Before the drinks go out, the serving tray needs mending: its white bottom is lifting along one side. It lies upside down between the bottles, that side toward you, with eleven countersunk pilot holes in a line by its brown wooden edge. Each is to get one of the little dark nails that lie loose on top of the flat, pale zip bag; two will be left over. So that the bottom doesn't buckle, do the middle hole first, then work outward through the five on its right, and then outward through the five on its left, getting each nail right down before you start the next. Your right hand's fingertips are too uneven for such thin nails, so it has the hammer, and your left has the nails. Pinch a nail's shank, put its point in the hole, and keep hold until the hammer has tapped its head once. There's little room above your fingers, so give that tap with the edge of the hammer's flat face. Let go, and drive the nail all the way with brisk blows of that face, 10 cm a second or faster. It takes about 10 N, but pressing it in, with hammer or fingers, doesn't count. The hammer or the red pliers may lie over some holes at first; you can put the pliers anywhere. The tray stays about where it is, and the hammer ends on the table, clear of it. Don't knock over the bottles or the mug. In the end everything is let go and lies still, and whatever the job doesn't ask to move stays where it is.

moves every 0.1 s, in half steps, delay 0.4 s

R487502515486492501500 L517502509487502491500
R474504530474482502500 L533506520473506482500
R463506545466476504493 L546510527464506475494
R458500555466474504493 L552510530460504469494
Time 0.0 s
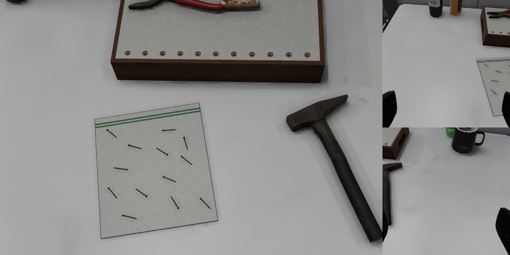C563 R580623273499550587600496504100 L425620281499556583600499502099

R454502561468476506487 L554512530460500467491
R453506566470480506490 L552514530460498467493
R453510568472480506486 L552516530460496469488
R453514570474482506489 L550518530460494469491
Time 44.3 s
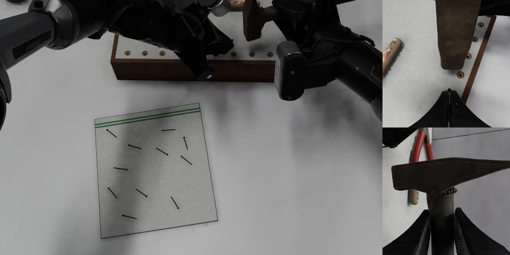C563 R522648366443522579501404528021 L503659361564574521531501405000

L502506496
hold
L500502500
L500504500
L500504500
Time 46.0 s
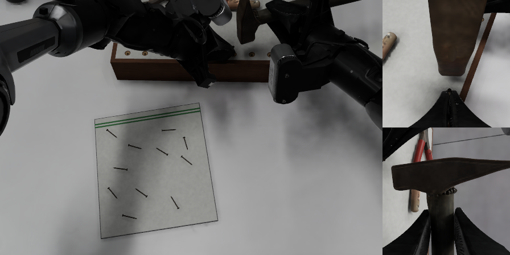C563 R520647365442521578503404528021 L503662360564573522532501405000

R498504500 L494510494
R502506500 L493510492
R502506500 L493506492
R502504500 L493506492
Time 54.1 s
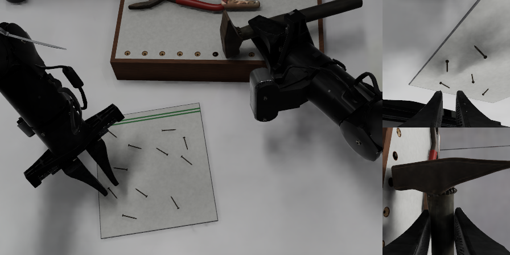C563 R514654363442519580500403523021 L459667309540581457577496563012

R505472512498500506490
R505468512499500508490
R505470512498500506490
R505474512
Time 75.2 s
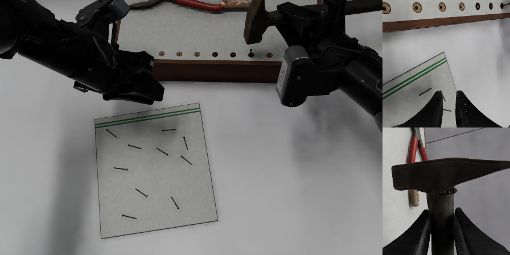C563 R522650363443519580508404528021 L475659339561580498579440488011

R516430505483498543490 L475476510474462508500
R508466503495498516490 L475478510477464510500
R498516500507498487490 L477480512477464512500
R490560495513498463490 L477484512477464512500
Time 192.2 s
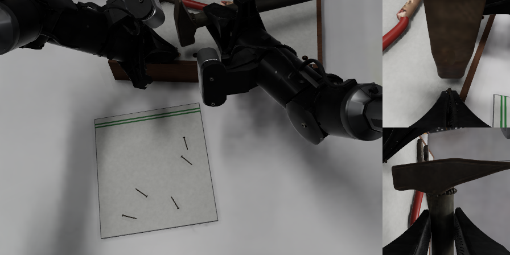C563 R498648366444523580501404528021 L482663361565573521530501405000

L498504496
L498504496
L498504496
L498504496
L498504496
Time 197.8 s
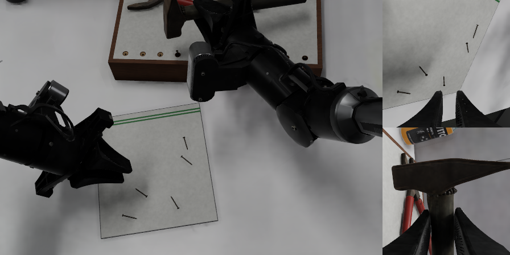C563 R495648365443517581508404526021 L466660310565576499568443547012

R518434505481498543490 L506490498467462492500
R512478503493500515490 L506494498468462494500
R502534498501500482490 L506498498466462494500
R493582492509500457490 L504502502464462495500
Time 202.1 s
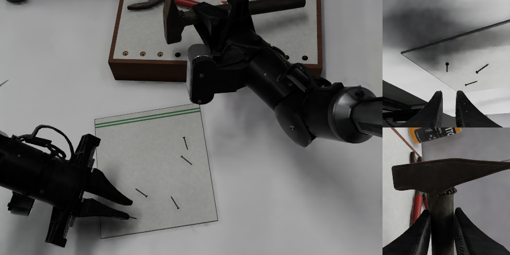C563 R494647366442518580514406531021 L466668300570570485526495596012

R502486498495500512490 L502516496
R510460499484500533490 L502516498
R514436501483500543490 L502516500
R508480497493500517490 L500516500
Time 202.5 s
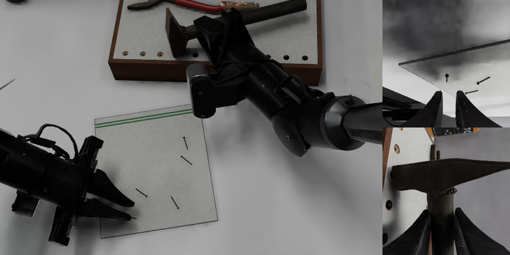C563 R494654365445521581498403524021 L466671301570569482526499597012

R500538494503500484490 L500516500
R491586487509500459490 L500516500
R487608483512500449490 L500516500
R493552488503500480490 L500512500
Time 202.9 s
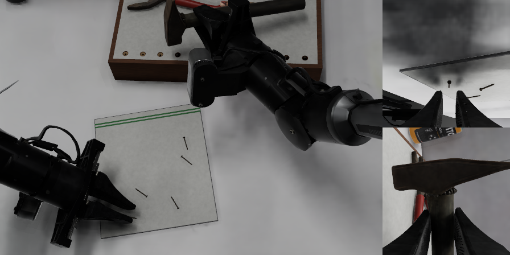C563 R495647366442516580515406530021 L466672300570569481525500597012

R502488498495500512490 L500510500
R510462499484498533490 L500508498
R514436501483498543490 L500506498
R510480499493500515490 L500506498
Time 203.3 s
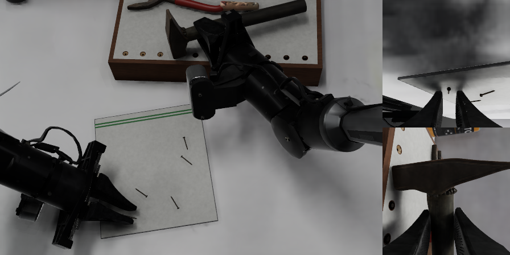C563 R494654365445520581498403523021 L466674300570569482525500597012

R500536494503500484490 L500506498
R491584489509500459490 L500506498
R487598483509500455490 L498506498
R489582485508500465490 L498506498
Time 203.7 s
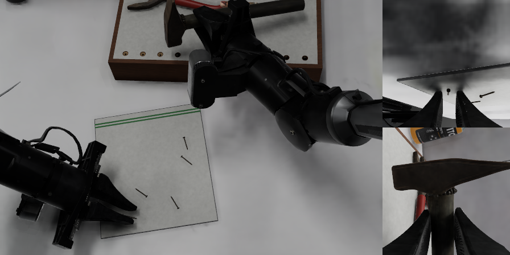C563 R495648366442516580514406530021 L467674300570569482526500597012

R493532492503500486490 L498506498
R500514496496500496490 L498506498
R504508498490500503490 L498506498
R504502500490500507490 L496504498
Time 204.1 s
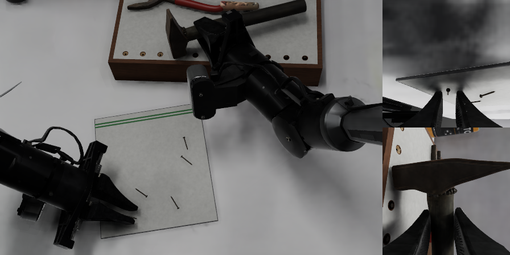C563 R494655365445520581499403523021 L467674300570569482526500597012

R502496498492500507490 L496504498
R504490500494500506490 L496506498
R504486502496500506490 L498504498
R504486502496500506490 L498504498
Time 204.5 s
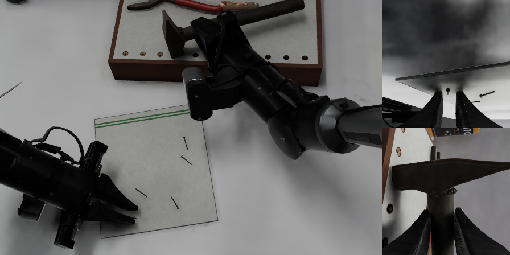C563 R494655365445521580499403525021 L467674300570569482526500597012

R502486502496500506490 L498504498
R502490502496500506490 L498504498
R502496500 L498504498
R500498500 L498504498
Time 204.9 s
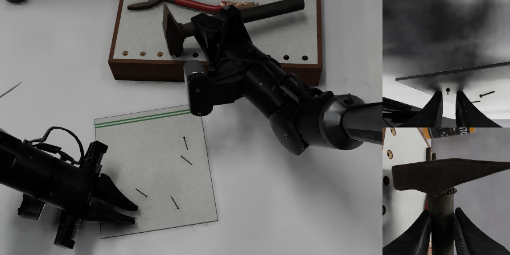C563 R494652365444520580503404527021 L467674300570569482526500597012

L498504498
L498504498
L498504498
L498504498
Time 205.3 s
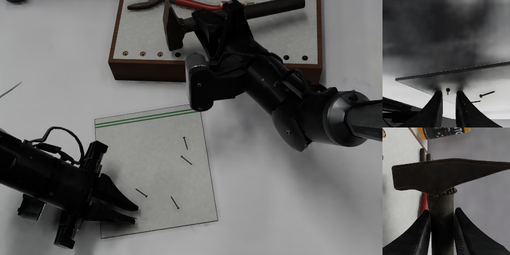C563 R494651366443520580506404528021 L467674300570569482526500597012

L498504498
L498504498
L498504498498500500488
L498504498498500500488
L498504496
L498504496
L496504494
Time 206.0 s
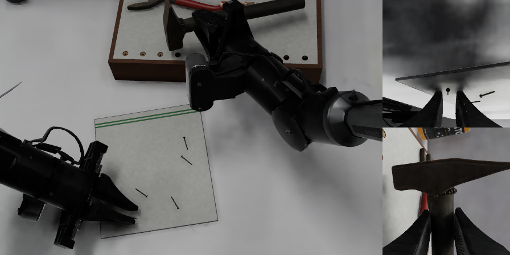C563 R494651366443520580506404528021 L467674301570569482525500597007

L496504494
L496504496
L496504494
L496486496
L496468496
L496470496
L500474496
L504480498
L506482498
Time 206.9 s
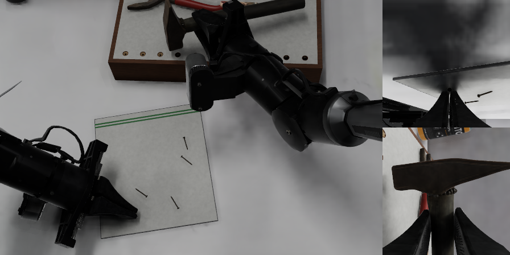C563 R494651366443520580506404528021 L467674301569570482525500597000

L506482498
L504482498
L506484496
L504488498
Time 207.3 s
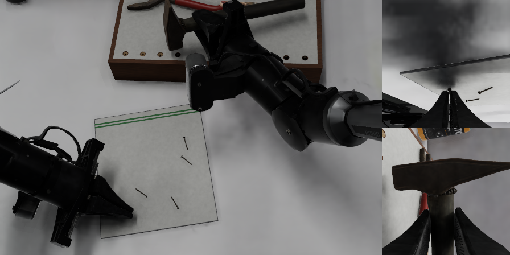C563 R494651366443520580506404528021 L466673301568571482525501597000

L502494500
L500496502
hold
hold
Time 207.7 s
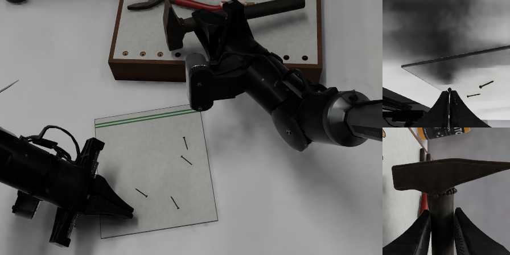C563 R494651366443520580506404528021 L467671300569570481526501597000

hold
hold
hold
R502490504502504496490 L501482510514504501500
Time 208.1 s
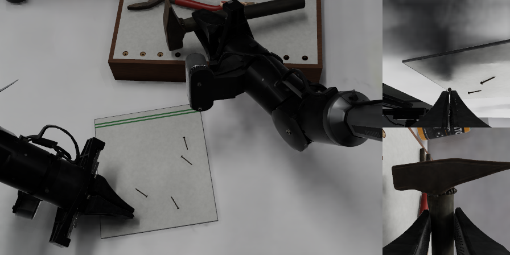C563 R494651366443520580506404528021 L467670300569569481526500597000

R503480508503508490490 L501462518528508500500
R503482508503506492490 L502462522538516499500
R500488506502504496490 L501470518540524497500
R496496500 L501480518540528499500
R496502498 L501484520542530499500
R496502498 L502484526542532499500
R496500498 L500486528544532501500
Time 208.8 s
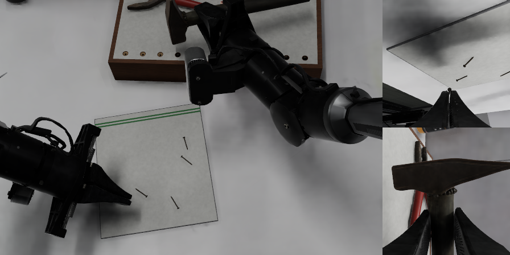C563 R495648367447521582503404527021 L467665304569571489531484594000

R496500498 L500486532544532501500
L502488532544532501500
L501490536542534503500
L501490538542534503500
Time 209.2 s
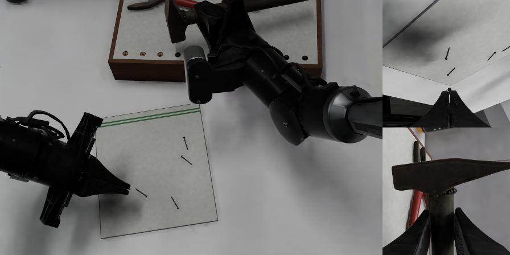C563 R495648367447522582503404527021 L466662308569572494545464582000

L501490540542532505500
L501494538542532505500
L501496538542534505500
L501496542542534505500
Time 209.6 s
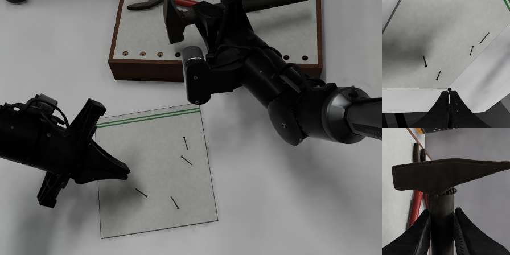C563 R495648367447521582503404527021 L466659313568573498558448563000

L501498544540534505500
L501502542541532507500
L499504542539532507500
L501504544539534507500
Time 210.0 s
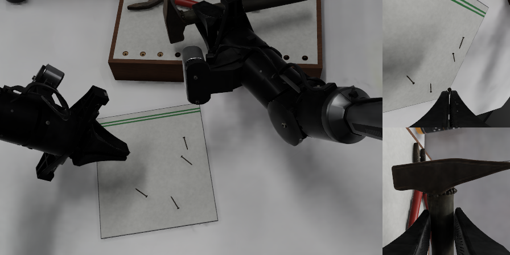C563 R495648367447521582503404527021 L467657320568573503567436538000

L501506546539534507500
L501506546539534507500
L501506544539534507500
L501506546541534509500
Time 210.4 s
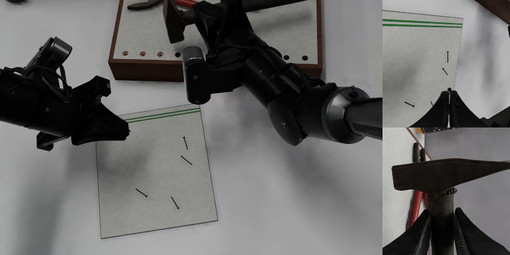C563 R495648367447521582503404527021 L467655327567574507573433511000

L503506546541534509500
L503508548539534509500
L503508548539532509500
L501510548539532509500
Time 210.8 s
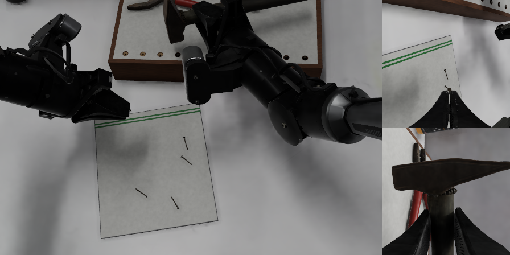C563 R495648367447521582503404527021 L467654333567574509574434487000

L503510548539534511500
L503510548539534511500
L505510548539534511500
L505510546539534511500
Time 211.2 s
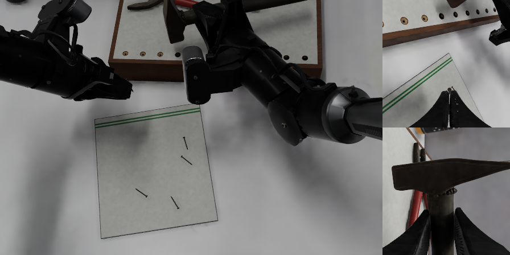C563 R495648367447521582503404527021 L467654342566574513571444457000

L505512546537532511500
L505512546537532511500
L507514546537534511500
L509516543537534511500
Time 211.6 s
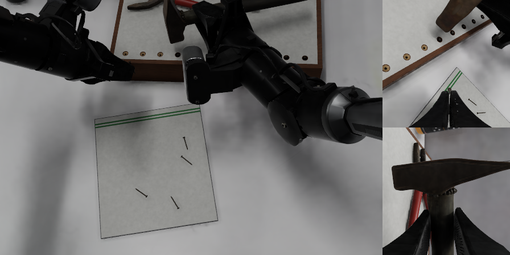C563 R495648367447521582503404527021 L468653349566574516563459434000

L509516541537534511500
L511518539537534511500
L513522535533532512500
L514526531527528510500
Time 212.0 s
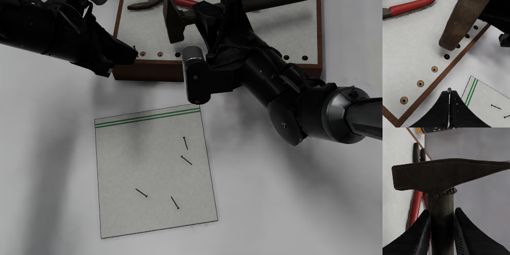C563 R495648367447521582503404527021 L469654356565573519550477416000

L514526525521522509500
L515526515512516505500
L515524507504510504500
L516524501500506502500
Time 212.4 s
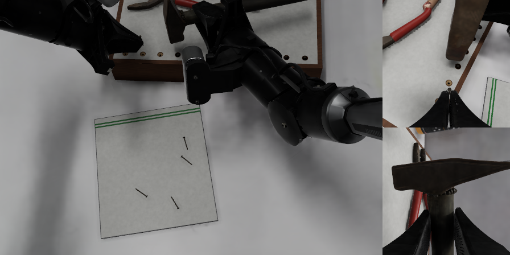C563 R495648367447521582503404527021 L471655362565573520534495406000

L514520499
L514518497
L516518497
L512516499
